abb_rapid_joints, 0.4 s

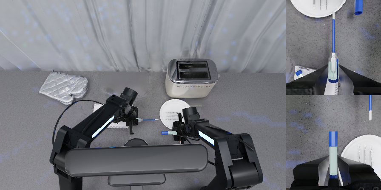R joints 4 102 44 -18 -18 97, 303 -174 53, 18 32 -93, 98 -4 18, 17. L joints -29 120 85 -43 12 -119, 365 8 105, 5 -28 -96, -100 1 -6, 18. Camera 70 -19 929, 47 -1 -89, -6 -100 -2
T_ROB_R: MoveAbsJ [4.4,101.7,44.0,-17.7,-17.9,96.9], vmax, fine, tool0;
T_ROB_R: g_MoveTo 16.8;
T_ROB_L: MoveAbsJ [-28.8,119.9,85.2,-42.9,11.6,-118.9], vmax, fine, tool0;
T_ROB_L: g_MoveTo 18.1;

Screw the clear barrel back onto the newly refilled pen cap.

T_ROB_R: MoveAbsJ [2.7,97.3,32.3,7.8,-18.5,95.6], vmax, fine, tool0;
T_ROB_R: g_MoveTo 0.0;
T_ROB_L: g_MoveTo 0.0;
